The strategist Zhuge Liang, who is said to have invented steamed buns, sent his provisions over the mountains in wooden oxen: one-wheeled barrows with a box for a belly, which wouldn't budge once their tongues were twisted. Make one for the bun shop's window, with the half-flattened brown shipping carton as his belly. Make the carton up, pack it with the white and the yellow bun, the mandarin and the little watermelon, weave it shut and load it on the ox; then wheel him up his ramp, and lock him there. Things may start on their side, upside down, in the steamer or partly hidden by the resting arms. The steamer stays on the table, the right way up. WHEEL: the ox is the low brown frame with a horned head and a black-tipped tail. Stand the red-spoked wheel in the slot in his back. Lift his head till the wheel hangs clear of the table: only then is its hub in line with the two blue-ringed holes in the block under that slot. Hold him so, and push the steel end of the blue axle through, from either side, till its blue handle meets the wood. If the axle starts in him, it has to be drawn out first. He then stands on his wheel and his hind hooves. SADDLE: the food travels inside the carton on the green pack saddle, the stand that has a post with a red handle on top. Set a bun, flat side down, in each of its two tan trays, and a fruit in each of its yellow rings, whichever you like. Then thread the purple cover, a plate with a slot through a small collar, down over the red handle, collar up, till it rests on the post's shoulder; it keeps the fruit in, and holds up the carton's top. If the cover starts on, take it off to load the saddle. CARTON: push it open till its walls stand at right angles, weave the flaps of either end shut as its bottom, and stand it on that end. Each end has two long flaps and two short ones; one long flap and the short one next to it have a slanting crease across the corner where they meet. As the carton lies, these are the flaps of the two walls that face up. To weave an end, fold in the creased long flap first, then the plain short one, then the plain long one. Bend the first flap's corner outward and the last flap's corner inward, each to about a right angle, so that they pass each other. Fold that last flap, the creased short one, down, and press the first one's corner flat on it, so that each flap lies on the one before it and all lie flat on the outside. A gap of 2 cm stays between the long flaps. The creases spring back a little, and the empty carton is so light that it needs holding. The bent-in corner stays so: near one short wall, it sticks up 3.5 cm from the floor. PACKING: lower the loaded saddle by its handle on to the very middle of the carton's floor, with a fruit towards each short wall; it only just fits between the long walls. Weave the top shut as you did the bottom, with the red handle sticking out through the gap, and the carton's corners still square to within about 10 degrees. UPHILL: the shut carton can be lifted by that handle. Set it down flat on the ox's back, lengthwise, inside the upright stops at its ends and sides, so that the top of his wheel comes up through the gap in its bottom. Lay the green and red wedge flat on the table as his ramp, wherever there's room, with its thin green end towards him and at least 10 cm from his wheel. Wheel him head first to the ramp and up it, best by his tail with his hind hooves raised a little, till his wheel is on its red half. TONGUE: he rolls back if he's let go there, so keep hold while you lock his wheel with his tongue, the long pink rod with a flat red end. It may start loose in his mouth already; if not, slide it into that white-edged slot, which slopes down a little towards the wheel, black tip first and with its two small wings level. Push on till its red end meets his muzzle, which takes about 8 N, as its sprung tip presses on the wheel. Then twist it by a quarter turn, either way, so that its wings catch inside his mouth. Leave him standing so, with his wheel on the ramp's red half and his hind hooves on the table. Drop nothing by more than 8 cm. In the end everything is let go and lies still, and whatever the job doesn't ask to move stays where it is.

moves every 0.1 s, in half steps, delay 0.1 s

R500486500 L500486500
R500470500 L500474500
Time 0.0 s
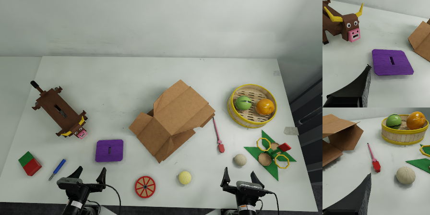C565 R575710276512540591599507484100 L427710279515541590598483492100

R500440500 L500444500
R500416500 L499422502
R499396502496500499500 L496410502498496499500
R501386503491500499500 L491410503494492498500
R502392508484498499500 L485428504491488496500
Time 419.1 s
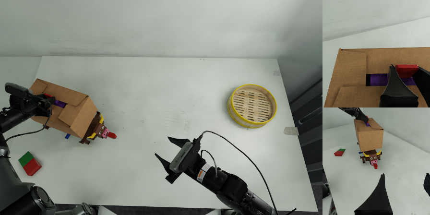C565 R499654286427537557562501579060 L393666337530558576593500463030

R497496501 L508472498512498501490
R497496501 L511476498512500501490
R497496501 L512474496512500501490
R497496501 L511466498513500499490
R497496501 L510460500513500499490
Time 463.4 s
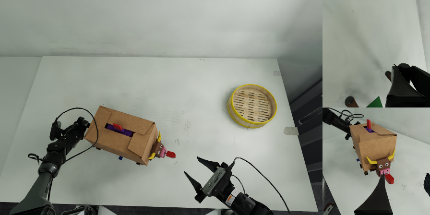C565 R523672275432535564569501572060 L411711327507568573541431560022

L522526496493504483490
L519530496491504482490
L519526496493504483490
L519520496495502487490
L519514496495504489490
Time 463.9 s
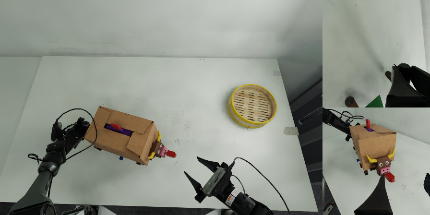C565 R523672275432535564569501572060 L412713327510569572538431561022

L519514496495504489490
L519514496495504489490
L519514496495504489490
L519514496495504489490
L519514496495504489490
L519514496495504489490
L519514496495502489490
L519514496495504489490
L517512497496504492490
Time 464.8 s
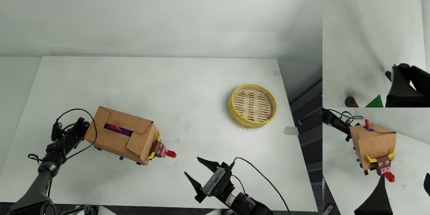C565 R523672275432535564569501572060 L412713327510569572537431562022

L517510497496502492490
L514508497497502493490
L514508497497504493490
L514508497497504493490
L516508499497502493490
L516508499497502493490
L517508497497504493490
L517508497497504493490
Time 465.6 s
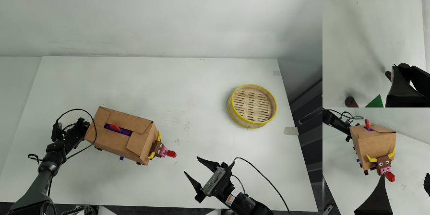C565 R523672275432535564569501572060 L412714327511569572537430562022

L516508499497502493490
L516508499497502493490
R497504501504498501500 L516508499497504493490
R493506503507498500500 L516508499497504493490
R488512504513496502500 L516508499497502493490
R482512505519496504500 L516508499497502493490
R475520507521492505490 L516508499497502493490
R470526508520490506490 L516508499497504493490
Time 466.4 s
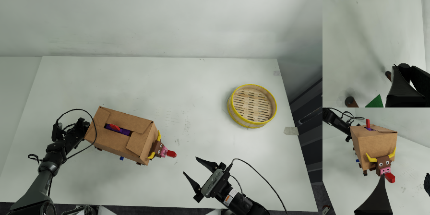C565 R521676275430529566568496574055 L412714327511569572537430562022

R467530509514488505495 L514508497497502493490
R467530509511486505500 L516508499497502493490
R467526506505490503500 L516508499497502493490
R478516504499486504500 L514508497497502493490
R481512504498486503500 L514508497497502493490
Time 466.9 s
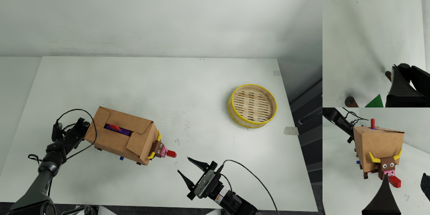C565 R516681277426523564564493576050 L412714327511569572536430562022

R484512501494486501500 L516508499497504493490
R481520499490482498500 L516508499496504495490
R478526497483482496500 L514508497496504495490
R478524500483482493500 L514508497496502495490
R481520504484482491500 L514506500496504495490
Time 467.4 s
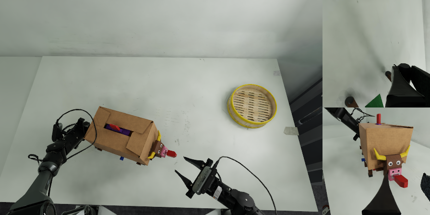C565 R513685278422528556557497582050 L412714327511569571536430562022

R491526516492480490500 L514506500496504495490
R500538524499480487500 L514506500498504496490
R507542529504478491500 L514504500498504496490
R508538527505478493500 L514504500498504496490
R504530522504480498500 L514504500499504494490
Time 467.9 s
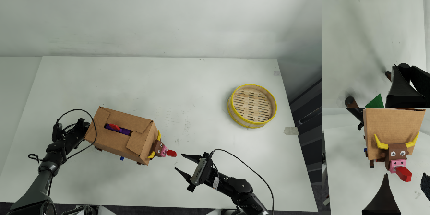C565 R514693283418536546548497588050 L412714327511570571536431563022

R502522518503482502500 L514504500498504496490
R501518516501484506500 L514504500498504496490
R501516516501486506500 L514504500499504494490
R501510513501488506500 L514504500498504496490
R500508510502490504500 L514504500498504496490
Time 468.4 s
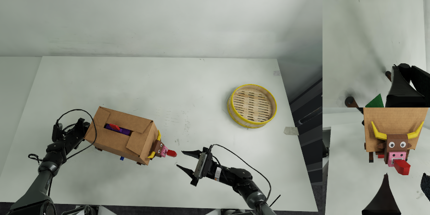C565 R515699286414535538540499592050 L412714327511570571536431563022

R500508510501492506500 L514504500499504494490
R500510510501492506500 L514504500498504496490
R502510511500492507500 L514504500498504496490
R500504510501494506500 L514504500499504494490
R498500506501496503500 L514504500498504496490
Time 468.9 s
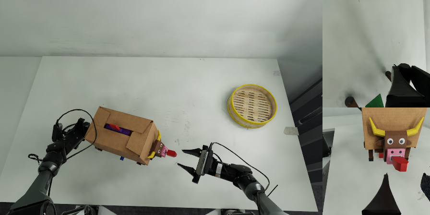C565 R516701287412532534537501593050 L412714327511570571536431563022

R498498503 L514504500498504496490
R498498503 L514504500499504494490
L514504500498504496490
L514504500498504496490
L514504500499504494490
L514504500498504496490
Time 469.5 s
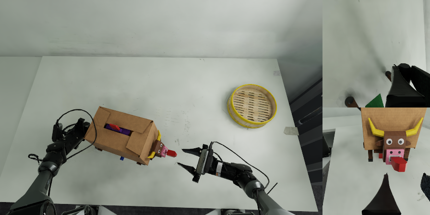C565 R516701288411532534536501593050 L412714327511570571536431563022

L514504500498504496490
L514504500499504494490
L514504500498504496490
L514504500498504496490
L514504500499504494490
L514504500498504496490
L514504500498504496490
L514504500498504496490
L514504500498504496490
R492502502 L514504500498504496490
R484502506 L514504500498504496490
R475504512 L514504500498504496490
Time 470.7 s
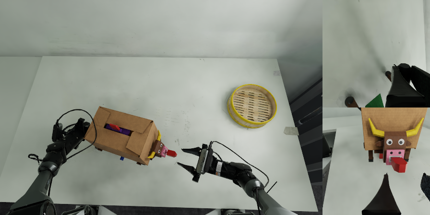C565 R515701288411531532535502594050 L412714327511570571536431563022

R470506518 L514504500498504496490
R479506517 L512504501
R483506515 L509502501
R484506513 L506500502
R482508512 L503498502
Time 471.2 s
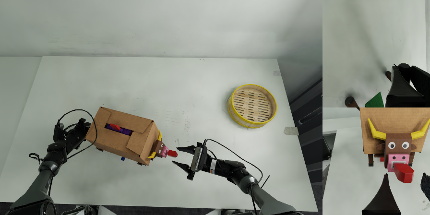C565 R510702290410531532534502594050 L414715327513570570535431563022

R485506511 L503498502
R485506511 L503498502
R485506511 L503498502
R485506511
R490504510
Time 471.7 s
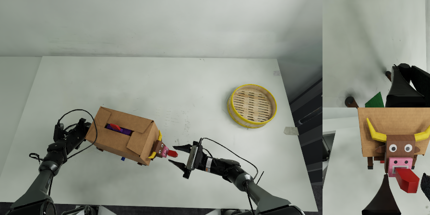C565 R507703291410531532535502594050 L414715327513570570535431563022

R495504507
R499504504
R499504504
R501502503
R501502503501500498460
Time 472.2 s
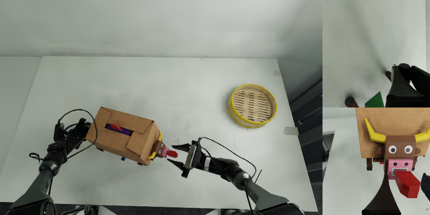C565 R506703292411531532535502594050 L414715327513570570535431563022

R501502503501500498460
R501502503501500498465
R501502503501502498479
R501502503501502498479
R499502502501500498479
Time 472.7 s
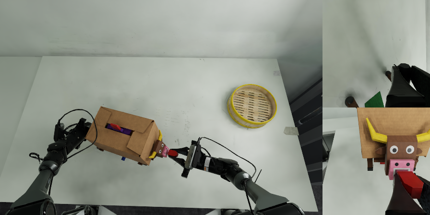C565 R506703292410531532534502594021 L414715327513570570535431563022

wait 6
R501502503
R502502504
R502502504
hold
hold
L503504499
L507508497
R496504502 L508512496
